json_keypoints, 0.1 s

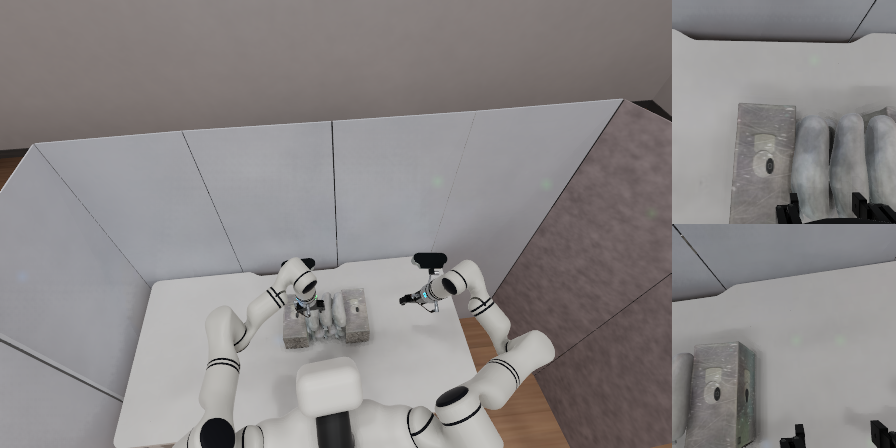R 401 -281 216, 29 13 -95, 0 -99 -14, 61. L 423 53 180, 18 0 -98, 1 -100 1, 55. Camera -115 -5 1291, 63 -4 -78, -9 -100 -2
{"right": {"points": [366.1, -297.0, 329.7, 400.9, -240.9, 221.5, 400.6, -321.5, 210.2]}, "left": {"points": [401.4, 54.0, 298.5, 423.1, 15.8, 180.7, 422.0, 91.2, 180.2]}}

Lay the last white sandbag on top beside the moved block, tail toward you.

{"right": {"points": [366.2, -297.0, 329.7, 401.1, -240.5, 221.6, 400.7, -321.7, 210.2]}, "left": {"points": [366.3, 58.2, 336.9, 395.1, 16.2, 220.7, 396.0, 98.2, 220.3]}}
